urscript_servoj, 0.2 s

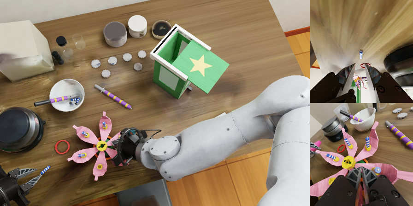R joints -33 -50 -32 -114 91 -14 -34, 270 37 44, 43 57 -70, 48 -80 -36, 0. L joints -18 -44 108 -106 114 41 -6, 242 286 51, 28 -54 -79, 88 47 -1, 23. Camera 142 -34 870, 26 -11 -96, -27 -96 4
servoj([-0.5749, -0.8739, -0.5628, -1.9900, 1.5936, -0.2452, -0.6003]) # right
rq_move(255) # right
servoj([-0.3099, -0.7617, 1.8817, -1.8467, 1.9912, 0.7102, -0.1016]) # left
rq_move(184) # left

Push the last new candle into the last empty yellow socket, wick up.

servoj([-0.5761, -0.8722, -0.5667, -1.9890, 1.5999, -0.2374, -0.6019]) # right
servoj([-0.2817, -0.7247, 1.8494, -1.8152, 2.0138, 0.7047, -0.0917]) # left
rq_move(181) # left
